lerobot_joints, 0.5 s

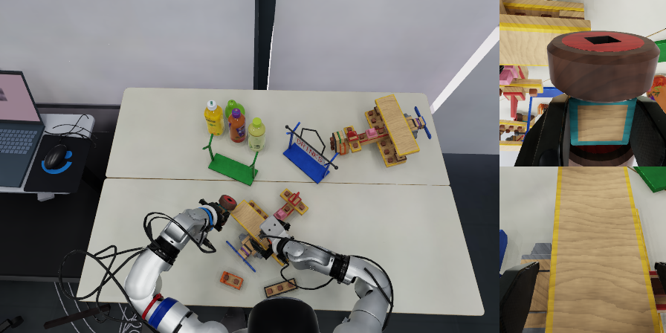R joints -59 -37 64 -11 74 30 -27, 308 32 80, 57 57 -59, 71 -71 -1, 81. L joints -85 75 -62 -2 94 -61 7, 343 143 155, 46 -35 -81, 63 78 2, 31. Camera 41 49 1048, 44 2 -90, 2 -100 -2
{"right_j1.pos": -59.0, "right_j2.pos": -36.8, "right_j3.pos": 63.8, "right_j4.pos": -11.2, "right_j5.pos": 74.5, "right_j6.pos": 30.1, "right_j7.pos": -26.7, "right_grip.pos": 99, "left_j1.pos": -84.6, "left_j2.pos": 74.5, "left_j3.pos": -61.9, "left_j4.pos": -1.6, "left_j5.pos": 93.7, "left_j6.pos": -61.1, "left_j7.pos": 7.5, "left_grip.pos": 38}

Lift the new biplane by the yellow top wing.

{"right_j1.pos": -58.8, "right_j2.pos": -36.2, "right_j3.pos": 64.6, "right_j4.pos": -10.1, "right_j5.pos": 73.0, "right_j6.pos": 29.5, "right_j7.pos": -26.1, "right_grip.pos": 59, "left_j1.pos": -84.6, "left_j2.pos": 74.5, "left_j3.pos": -61.9, "left_j4.pos": -1.6, "left_j5.pos": 93.7, "left_j6.pos": -61.1, "left_j7.pos": 7.5, "left_grip.pos": 20}
